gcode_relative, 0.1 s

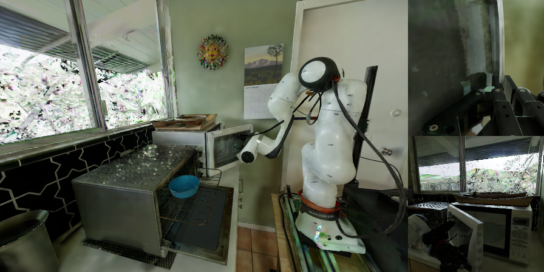R 288 -414 142, -1 -99 -13, -99 3 -11, 10. Camera 241 661 477, 36 -90 -23, -93 -36 -4

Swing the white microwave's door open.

G91 G1 X-7.6 Y7.9 Z0.0 A-0.1 B0.1 C-1.7 S0.0
